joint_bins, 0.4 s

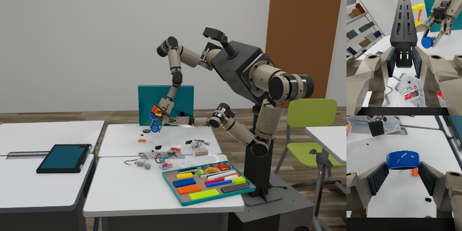R joints -113 -90 -52 108 -150 31 91, 469 -146 83, 57 38 -73, 78 -53 34, 48. L joints -132 -104 129 -117 -21 58 53, 463 42 189, 48 -85 -24, -83 -34 -44, 23. Camera 993 1618 833, -32 -88 -34, -94 34 0

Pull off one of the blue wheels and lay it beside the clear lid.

129 124 121 124 118 125 87 143 128 121 121 128 124 136 78 0
